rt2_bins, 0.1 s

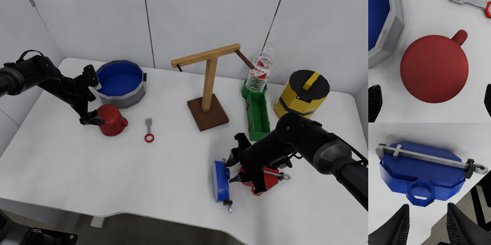R 250 -132 137, -10 39 -91, -92 -39 -7, 34. L 392 301 112, 19 -28 -94, -80 -60 1, 99. Camera 20 -46 716, 52 9 -85, 17 -98 0

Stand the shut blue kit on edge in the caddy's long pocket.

0 127 128 128 124 124 135 167 128 128 128 128 128 128 0
